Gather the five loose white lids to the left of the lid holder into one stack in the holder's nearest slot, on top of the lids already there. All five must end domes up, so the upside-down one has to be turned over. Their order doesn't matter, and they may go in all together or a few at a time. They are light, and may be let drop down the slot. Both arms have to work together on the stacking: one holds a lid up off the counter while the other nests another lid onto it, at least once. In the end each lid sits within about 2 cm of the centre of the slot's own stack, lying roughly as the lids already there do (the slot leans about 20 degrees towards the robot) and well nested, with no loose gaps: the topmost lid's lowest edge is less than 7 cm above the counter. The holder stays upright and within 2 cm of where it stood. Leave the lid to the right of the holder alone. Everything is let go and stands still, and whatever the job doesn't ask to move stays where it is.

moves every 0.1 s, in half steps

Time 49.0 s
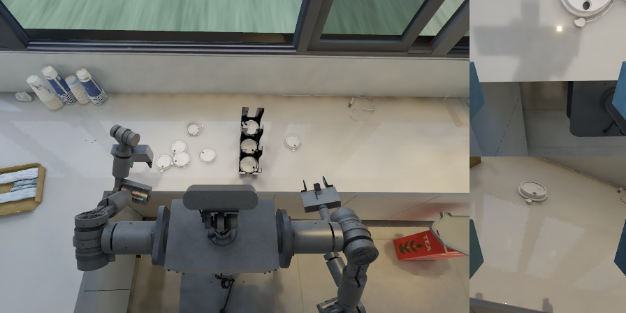C562 R600777362500540592595473511083e607749232 L394772379500600500600500499082e389747338

L503504505502498500500e500502498
L506522513505494505500e502510490
L513540529511490510500e505518483
L524554540516490513500e506524477
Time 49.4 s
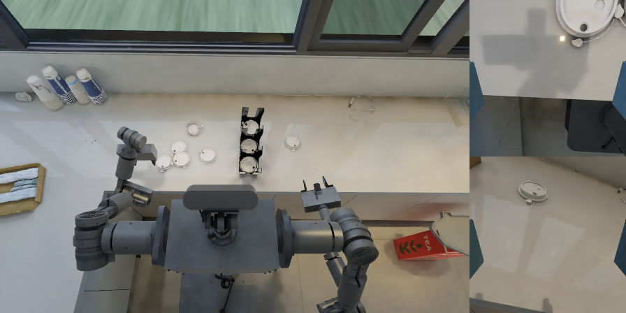C562 R599777362500539592595473511083e607749232 L397777386495600508600504505082e390749336

L535562546522490514500e509530469
L546568550528494513500e512534464
L561568549533498510500e513534460
L574564543533504508500e513534458
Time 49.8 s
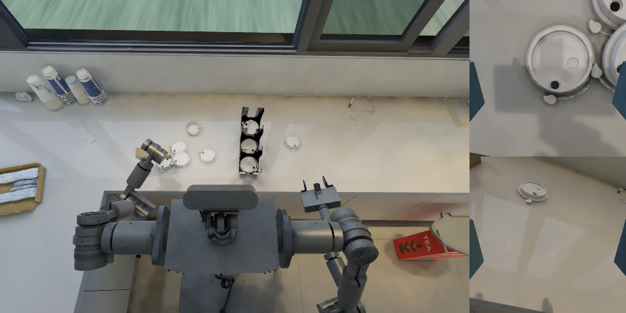C562 R599777362500539592595473511083e607749232 L410790399487594531599510511082e393755329

L584554530530508503500e514530462
L592546519529512499500e514528462
L586538508525514496500e510524463
L569528499517512497500e507518471
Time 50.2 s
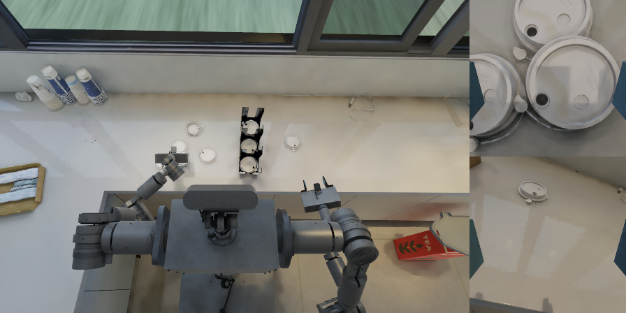C562 R599777362500540592595473511083e607749232 L429798404492585552600506505082e396760323

L539518494509508497500e505510483
L511508496e500506490
L497506495
L494504497
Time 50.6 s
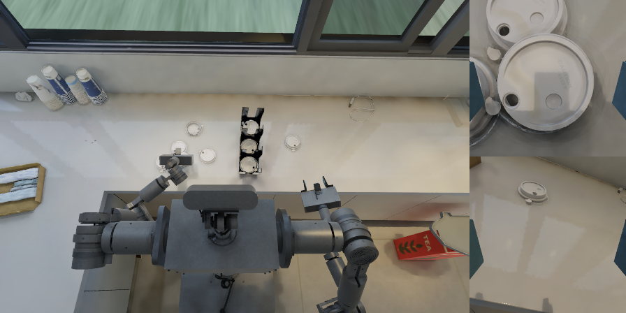C562 R599777362500540592595473511083e607749232 L433799403495584555600505502082e397761321

L493504495
L492504497
L494506497
L496502497
L496502497
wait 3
L498512510e507502497
L492534523e515504492
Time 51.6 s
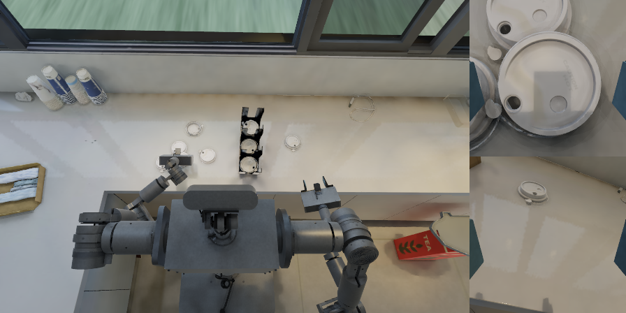C562 R600777362500540592595473511083e607749232 L433800404494584554600505502082e397762320

L490538523e516504490
L494520509e509502495
L500504502
hold
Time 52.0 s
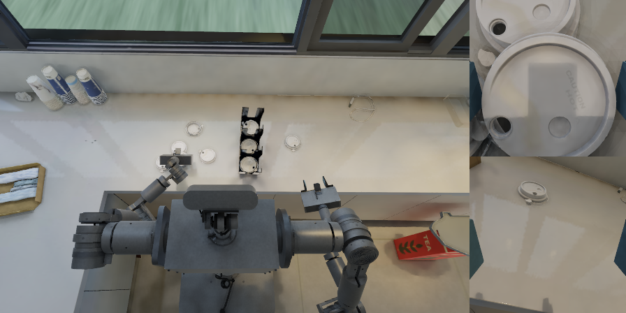C562 R600777362500540592595473511083e607749232 L432805407494584554600505502082e399762319

hold
hold
L500500500500500502486
L500500500500500502486
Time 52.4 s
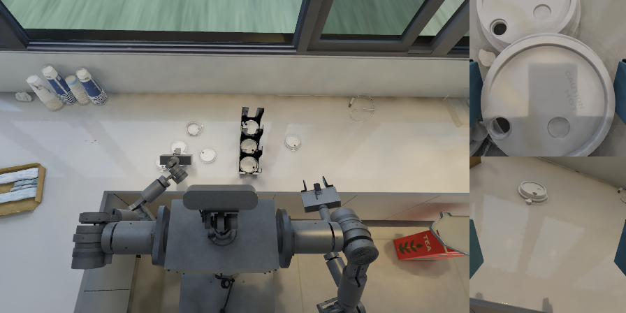C562 R600777362500540592595473511083e607749232 L431805407494584554600505503078e399762319

L500500500500500500491
L500502500500500500491
L500500500500500500491
L500466500
L500432500
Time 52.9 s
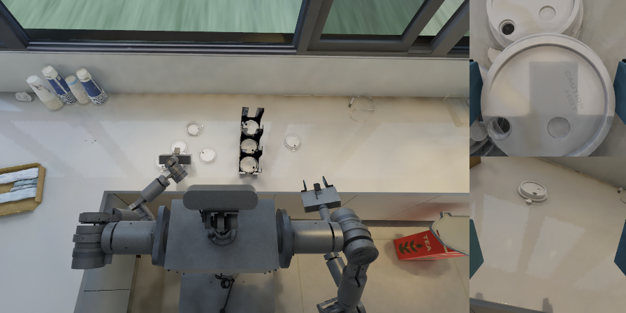C562 R600777362500540592595473511083e607749232 L431801406493584553600506503078e400762320

L502452502
L504488503
hold
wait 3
L459508477499480496490e498514473
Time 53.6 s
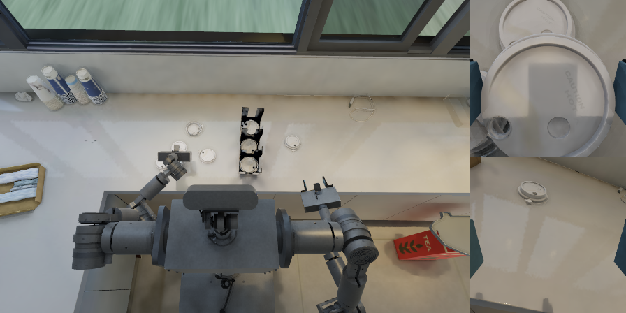C562 R600777362500540592595473511083e607749232 L430797406493584554600505505078e400762320

L378524427494442487490e497534422
L359530408492436488490e497536410
L430520448495468495490e498518453
L488506488500494498490
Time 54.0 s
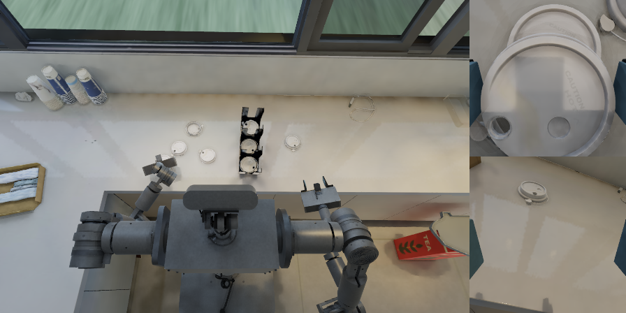C562 R600777362500540592595473511083e607749232 L410801394482586547593500536078e400766308

hold
hold
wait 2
L496502512
L494502523502500502490
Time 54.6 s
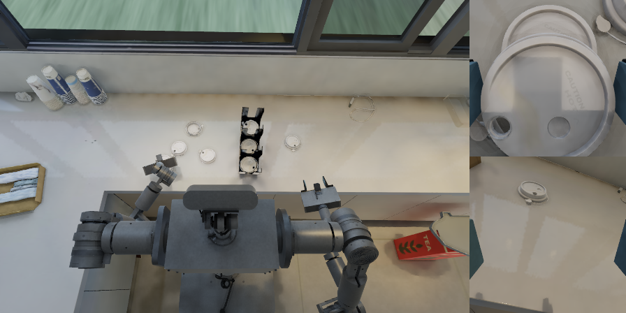C562 R600777362500540592595473511083e607749232 L411802395483586547594499535078e399766309

L491500529504500503490
L491502527504500501490
L492502521
L493502519
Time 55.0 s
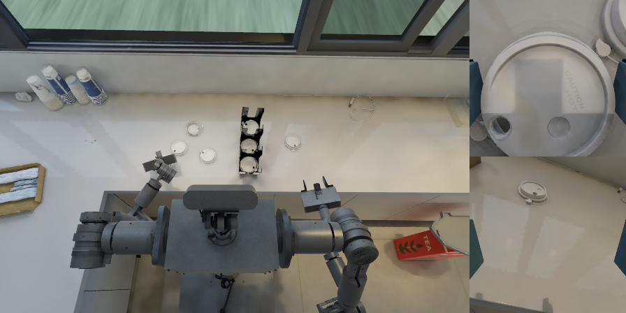C562 R600777362500540592595473511083e607749232 L409802400482585549594499535078e398765312

L492504521
L492504521
L493502519
L494508511492500497490
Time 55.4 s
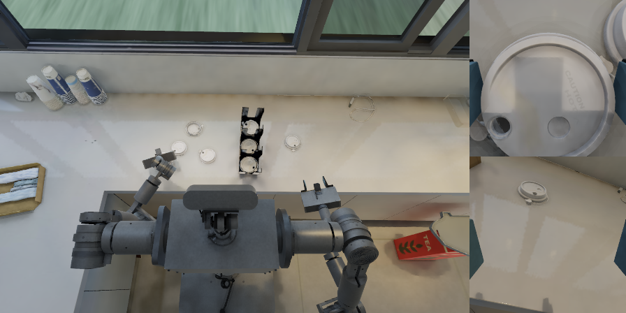C562 R600777362500540592595473511083e607749232 L408803404482586548593499535078e398764315

L497512504485500495490
L497506504490500496490
L499506504489500494490
L500512500483500493490
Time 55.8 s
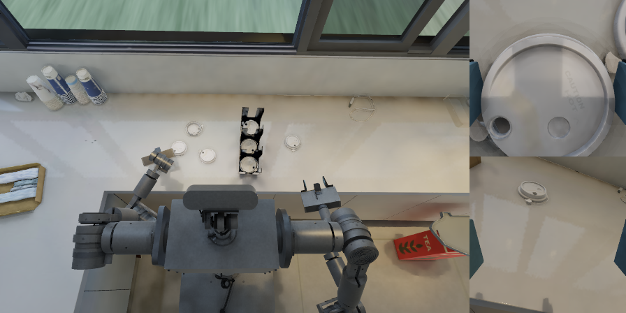C562 R600777362500540592595473511083e607749232 L407805404485590541593499536078e397762319

L500508502485498495490
L500502502492500499514
L500500500498500500505
hold
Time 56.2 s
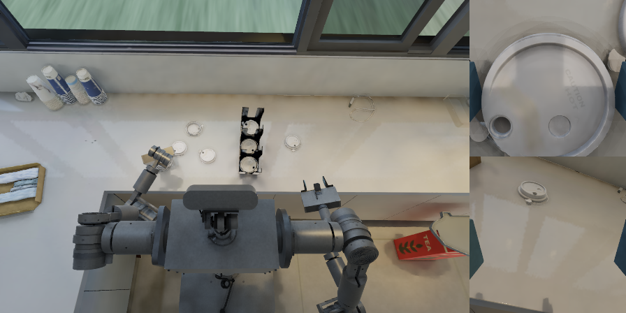C562 R600777362500540592595473511083e607749232 L407806405487593534593500536082e398759323

hold
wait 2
L500480500
L500460500
L502472502
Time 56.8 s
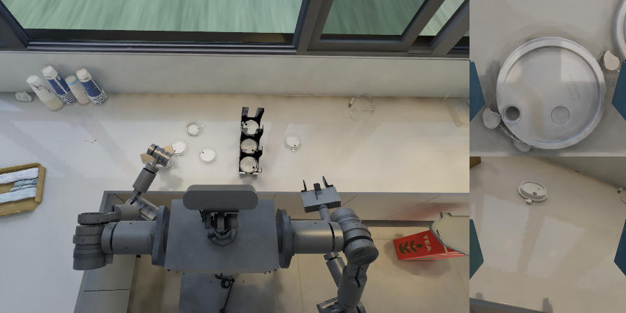C562 R600777362500540592595473511083e607749232 L407802404487593534593500536082e398759324

L502492502
L500500500
hold
L507500509502500500500e497498504
L522496526508500503500e493492515
